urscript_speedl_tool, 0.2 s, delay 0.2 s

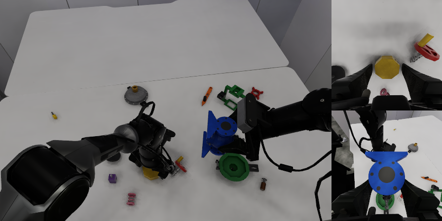R 145 498 296, -70 70 15, 17 -4 99, 60. L -41 670 285, -1 100 -1, 87 0 -49, 73. Camera 688, 0 80 60, 100 0 0

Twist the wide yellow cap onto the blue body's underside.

speedl(in_tool([0.000, 0.000, 0.000, 0.00, 0.00, 0.00]), a=5) # right
rq_move(206) # right
speedl(in_tool([-0.001, -0.002, 0.001, 0.00, 0.00, 0.00]), a=5) # left
rq_move(70) # left
